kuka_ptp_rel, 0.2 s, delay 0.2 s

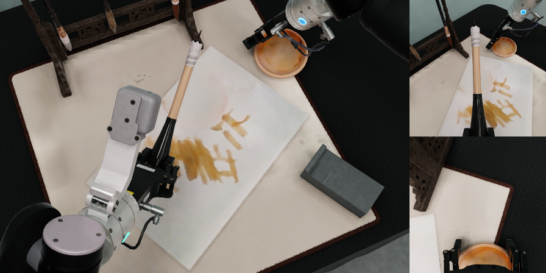R joints 61 30 -68 -51 66 52 2, 623 -218 22, 40 19 -90, 35 -93 -3, 72. L joints -21 37 40 -123 -59 65 22, 406 51 144, 54 -47 -70, -65 -76 1, 29. Camera 168 66 812, 35 -13 -93, -34 -94 0

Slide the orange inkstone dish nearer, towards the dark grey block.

R: PTP_REL {A1 -3.29, A2 4.70, A3 1.72, A4 -6.84, A5 2.02, A6 0.10, A7 -2.62}
R: GRIP(72.4)
L: GRIP(0.0)
